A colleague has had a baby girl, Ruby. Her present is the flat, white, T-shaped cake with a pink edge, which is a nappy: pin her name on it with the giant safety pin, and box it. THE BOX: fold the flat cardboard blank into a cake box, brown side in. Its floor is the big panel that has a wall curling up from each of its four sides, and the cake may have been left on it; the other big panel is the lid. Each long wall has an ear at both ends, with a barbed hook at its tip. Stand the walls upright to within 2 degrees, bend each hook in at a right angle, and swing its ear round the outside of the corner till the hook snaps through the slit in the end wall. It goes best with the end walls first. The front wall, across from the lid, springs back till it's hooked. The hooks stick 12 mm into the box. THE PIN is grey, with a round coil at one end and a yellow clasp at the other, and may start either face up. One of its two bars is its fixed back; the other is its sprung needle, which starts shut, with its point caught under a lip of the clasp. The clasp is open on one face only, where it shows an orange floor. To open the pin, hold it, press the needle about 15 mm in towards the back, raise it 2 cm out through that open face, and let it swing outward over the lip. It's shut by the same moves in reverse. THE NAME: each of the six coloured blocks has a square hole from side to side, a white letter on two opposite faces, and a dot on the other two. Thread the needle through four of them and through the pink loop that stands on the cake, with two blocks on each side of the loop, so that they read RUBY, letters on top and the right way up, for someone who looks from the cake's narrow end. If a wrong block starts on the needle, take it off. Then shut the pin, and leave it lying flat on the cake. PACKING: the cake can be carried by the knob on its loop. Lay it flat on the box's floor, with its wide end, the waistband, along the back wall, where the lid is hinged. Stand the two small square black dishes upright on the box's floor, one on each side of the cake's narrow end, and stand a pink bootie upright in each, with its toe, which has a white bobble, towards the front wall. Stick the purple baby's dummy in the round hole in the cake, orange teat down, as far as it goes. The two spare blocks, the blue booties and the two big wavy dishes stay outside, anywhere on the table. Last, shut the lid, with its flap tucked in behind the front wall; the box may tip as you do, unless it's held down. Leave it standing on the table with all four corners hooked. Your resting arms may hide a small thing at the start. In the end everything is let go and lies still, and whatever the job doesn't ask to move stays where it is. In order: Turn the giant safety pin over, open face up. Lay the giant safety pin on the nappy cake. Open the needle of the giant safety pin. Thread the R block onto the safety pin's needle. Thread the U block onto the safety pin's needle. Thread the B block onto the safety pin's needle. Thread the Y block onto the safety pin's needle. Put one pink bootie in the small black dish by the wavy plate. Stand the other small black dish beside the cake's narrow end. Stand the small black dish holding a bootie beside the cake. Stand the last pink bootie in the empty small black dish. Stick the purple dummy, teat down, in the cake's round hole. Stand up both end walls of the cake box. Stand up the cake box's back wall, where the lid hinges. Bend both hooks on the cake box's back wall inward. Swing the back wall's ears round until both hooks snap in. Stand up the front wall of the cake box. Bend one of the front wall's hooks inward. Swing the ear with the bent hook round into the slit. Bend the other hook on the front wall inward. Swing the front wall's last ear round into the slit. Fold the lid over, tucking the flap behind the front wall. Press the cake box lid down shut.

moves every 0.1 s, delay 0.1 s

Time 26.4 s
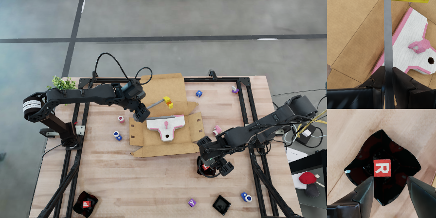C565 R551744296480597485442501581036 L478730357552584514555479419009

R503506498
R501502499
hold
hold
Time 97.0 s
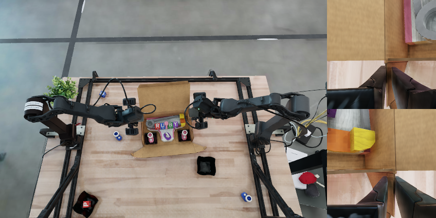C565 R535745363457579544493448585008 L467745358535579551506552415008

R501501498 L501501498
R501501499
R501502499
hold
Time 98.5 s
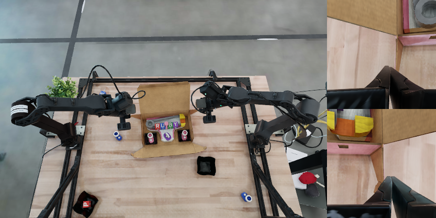C565 R545739364458588520492475597000 L457739358538588528508527404000

R513520503479499500500 L487522499478501497500
R504521501488499499500 L496520499488501498500
R501515501495500500500 L499515500495500499500
R499507500 L500508500
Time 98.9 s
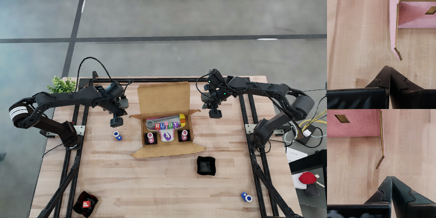C565 R551746366458590496492500600000 L451747357542590504508501400000

R500502501 L500502501
hold
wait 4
R495500497 L506500498
R490500494 L511500495
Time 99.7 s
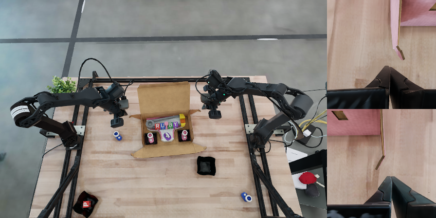C565 R550747366458591496492500600000 L452748357542591504508501400000

R489500490 L512500492
R491499489 L511499491
R493500490 L509500492
R494501491 L507500494
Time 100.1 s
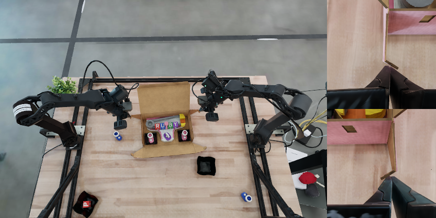C565 R547747362458591497492500600000 L456748354542591504508501400000

R497501495 L504499497
hold
R504500505 L496500505
R508500509 L491500509
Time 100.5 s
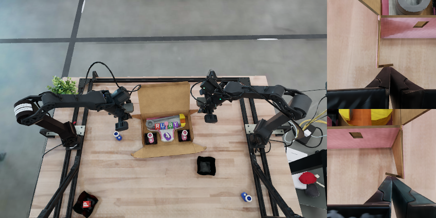C565 R546747361458591497492500600000 L457748353542591504508501400000

R503500514 L495500513
R497500515 L501501515
R489500508 L509500511
R486500502 L514500505
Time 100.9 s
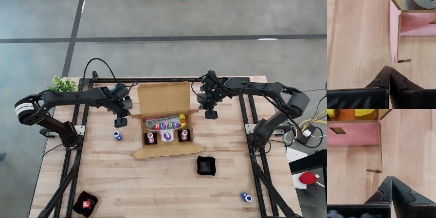C565 R546747366458591497492500600000 L456748358542591504508501400000

R491500491 L511499493
R497499484 L506499484
R498500481 L505500482
R495500482 L507500484
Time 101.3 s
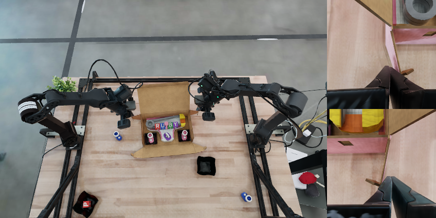C565 R543747362458591497492500600000 L460748355542591504508501400000

R493500485 L509500487
R491500488 L510500489
R495500493 L507500495
R498500498 L503500499
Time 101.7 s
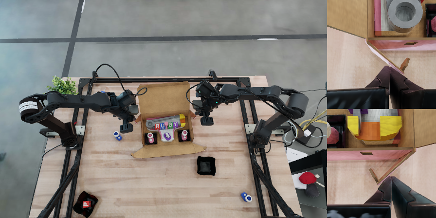C565 R540747357458591497492499600000 L463748350542591504508501400000

hold
hold
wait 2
R496500496499499500500 L502500498
R492500492 L505500495
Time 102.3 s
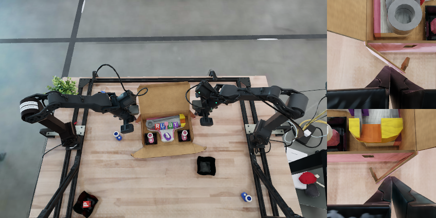C565 R540747357458591497492500600000 L464748350542591505508501400000

R490499492 L508500495
R491499494 L508500496
R492499495 L508499497
R491499494 L508499497
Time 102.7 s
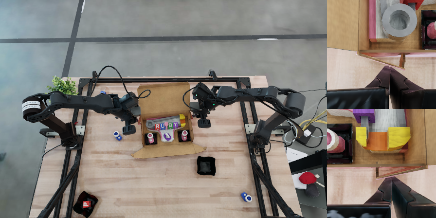C565 R537747354458591496491500600000 L466748348542591505508501400000

R495500496 L508500497
R497499498 L508499496
L506499497
L503499499
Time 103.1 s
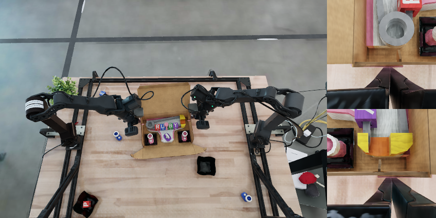C565 R535747353459591496491500600000 L469748347541591505508501400000

hold
hold
R508500501 L493498499
R517500502 L486498498501500499500
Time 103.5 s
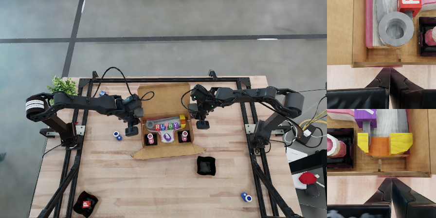C565 R535747353459591496491500600000 L469748347541591505508501400000

R534501497 L487485487505499500518
R546502493 L493472476508499502518
R541504468 L505463464512499502514
R530503447 L512462456513500502500
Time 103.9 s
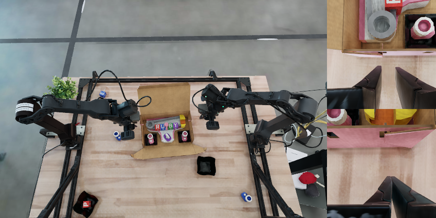C565 R548747350458590496491500600000 L466740340541591512508509401017

R517502443499500500500 L518476446514500501500
R510501450 L520492442514499502500
R506501464 L519514443514499502500
R504501476499501499500 L518527448514499502500
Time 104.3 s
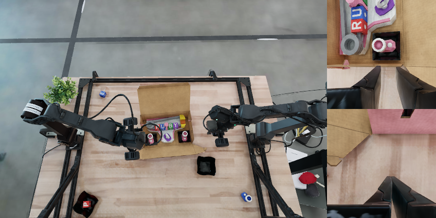C565 R554747329457590496490500600000 L473733318538588529507529404017

R503501491 L514533460512499502500
R501500497 L511531470510499501500
L507523482507499501500
L504515488504500501500
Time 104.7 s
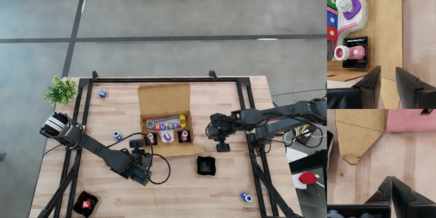C565 R555747325458591496492501600000 L479745303536583543507544410017

L502506495
L500503499
hold
hold
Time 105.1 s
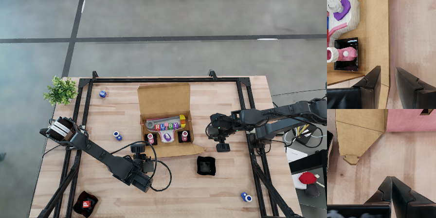C565 R555747325458591496492501600000 L479748301535582545506546411017

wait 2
L503506505
L506513508
L507516509
L507515508
L504505508495500499500
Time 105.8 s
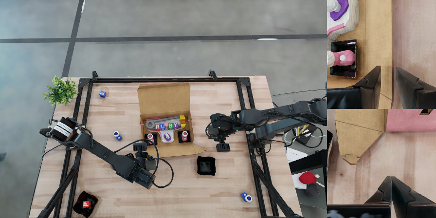C565 R555747325458591496492501600000 L482753304535582545507546411017

L501495507490500499500
L499488509483500499492
L499485512478500498491
L499487516477501498485
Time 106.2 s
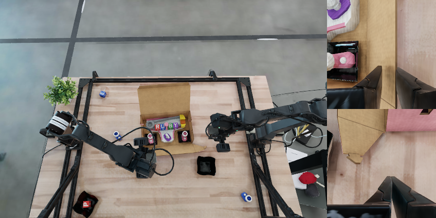C565 R555747325458591496492501600000 L482751307536588530508530405012

L499489518478501498490
L498493519479501498493
L498496519479501498494
L498499513483501499494
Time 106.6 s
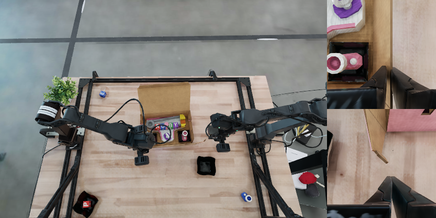C565 R555747325458591496492501600000 L482747314540592502508499400006

L498500509488500500495
L498501503494500500495
hold
L499501499
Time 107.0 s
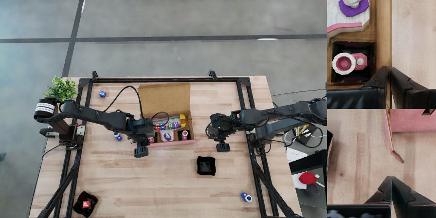C565 R555747325458591496492501600000 L482746318541590489508484402005

hold
hold
L499502500497500501496
L500501501494500500496
L500500501493500500496
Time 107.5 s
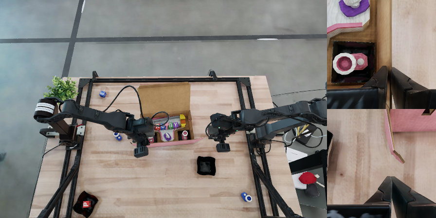C565 R555747325458591496492501600000 L482746318541590487508482402005

L499501501493501500496
L499501500496501500496
hold
hold
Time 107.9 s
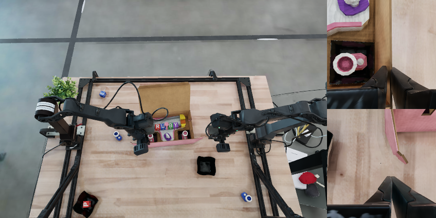C565 R555747325458591496492501600000 L482746318542589480508475403005

hold
R496500502
R491500503
R489500504
R490500503
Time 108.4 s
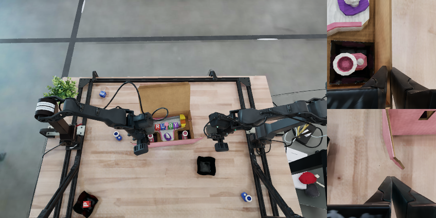C565 R553747326458591496492500600000 L482746318542589480508475403005

R491500504
R490499506
R492500506
R494500505
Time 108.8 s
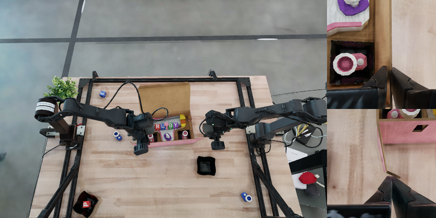C565 R550747328458591496492500600000 L482746318542589480508475403005

R495500505
R495499506
R497500504
hold
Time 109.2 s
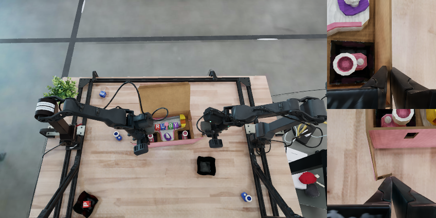C565 R548747330458591496492500600000 L482746318542589480508475403005

R505500495
R511500490
R509501484
R504501481
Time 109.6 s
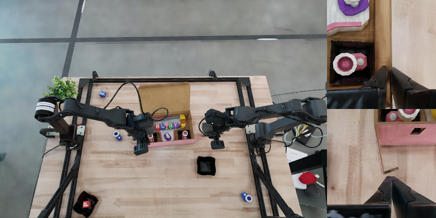C565 R550747328458591496491501600000 L482746318542589480508475403005

R493500486
R486499494
R485499509
R489500518
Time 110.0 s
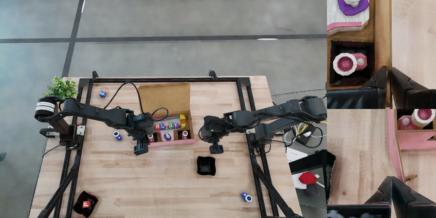C565 R547747324458591496492500600000 L482746318542589480508475403005

R489500519
R487500515
R492500508
R497500503
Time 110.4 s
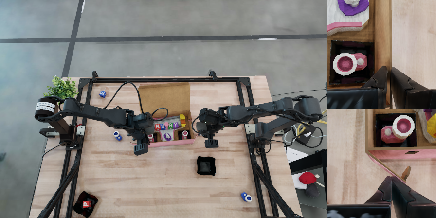C565 R543747330459591496492501600000 L482746318542589480508475403005

hold
hold
R495500502500499501500
R491500504
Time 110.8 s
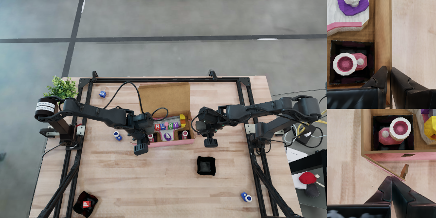C565 R542747331459591496492501600000 L482746318542589480508475403005

R489499504
R490499503
R490499504
R490499505
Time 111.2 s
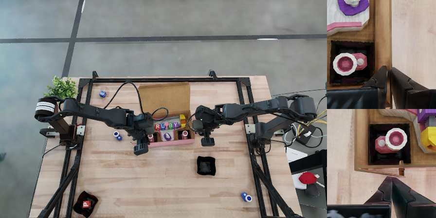C565 R539747332458591496491501600000 L482746318542589480508475403005

R494500504
R498500502
hold
hold
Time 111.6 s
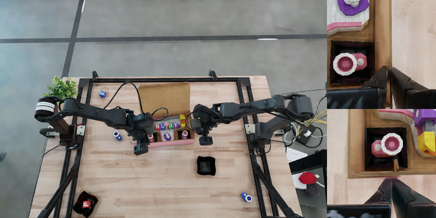C565 R537748333459591496491501600000 L482746318542589480508475403005

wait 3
L500500500500500500514
L500500500500500500509
L500494500501500500506
L501484501
L489480500504499499486
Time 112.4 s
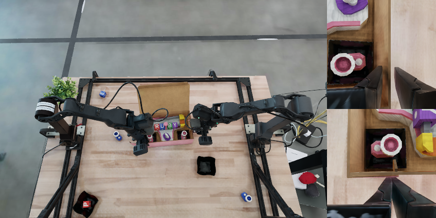C565 R536747333458590496491500600000 L481745318540589480508475403014

L476481499507499499486
L464489499510499499495
L458496500510499499500
L456501499510500499500
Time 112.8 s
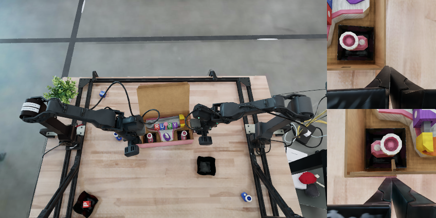C565 R536747333458591496491501600000 L470740317541591489508485401000

L457502499510500499500
L471511500509499499500
L485520500507499499500
L496519500504499499500
